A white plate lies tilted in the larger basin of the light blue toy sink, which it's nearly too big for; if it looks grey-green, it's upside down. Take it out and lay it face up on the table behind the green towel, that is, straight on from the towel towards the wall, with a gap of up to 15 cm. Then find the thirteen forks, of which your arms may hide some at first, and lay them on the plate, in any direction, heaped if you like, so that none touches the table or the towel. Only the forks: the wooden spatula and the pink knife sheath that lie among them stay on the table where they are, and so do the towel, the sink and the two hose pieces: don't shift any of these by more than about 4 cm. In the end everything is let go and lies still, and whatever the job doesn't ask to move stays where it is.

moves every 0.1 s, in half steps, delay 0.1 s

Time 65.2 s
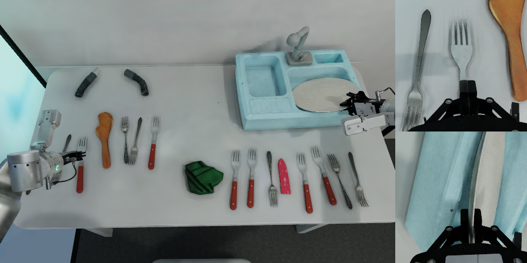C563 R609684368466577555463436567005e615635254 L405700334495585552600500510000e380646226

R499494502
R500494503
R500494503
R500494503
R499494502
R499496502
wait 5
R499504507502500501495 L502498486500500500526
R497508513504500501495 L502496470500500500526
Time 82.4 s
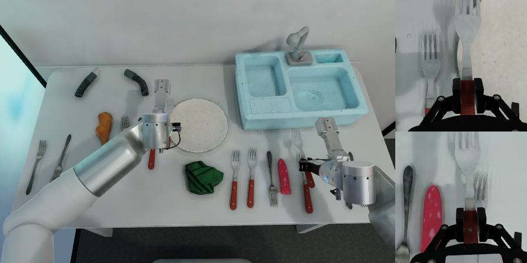C563 R578699329496585552600499508014e622646228 L477700359499585552600500502014e417651273

R430498534e467528559 L538546514e527494515
R433498534502502501490e470518562 L514550505e509494508
R436496534 L502536501
R430494534 L500518500500500500514
R430494534502500501490 L500508497500500500511
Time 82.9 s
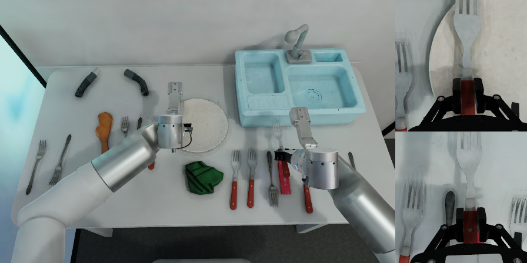C563 R562699337497585552600499506014e613654242 L484707362500585553600500500014e423650277

R430496534502502501490e464498562 L500474497500500500508
R431496533e467490562 L498444496
R465494522 L502452501e488466514
R459494523500502500490 L483466486e466466502
R448498529 L464470466
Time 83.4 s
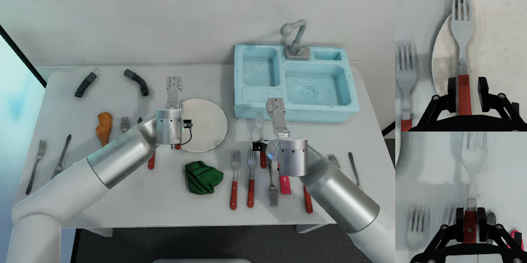C563 R548699344498585552600500505014e604655254 L483700361500585552600499500023e420647277

R431496533e458488554 L453480456500502503500
R434496533502502501490e461478554 L454496452
R437494535 L453508448e435478467
R436496534 L453510448e435472467
R436496534500502500490 L450506451502502501500
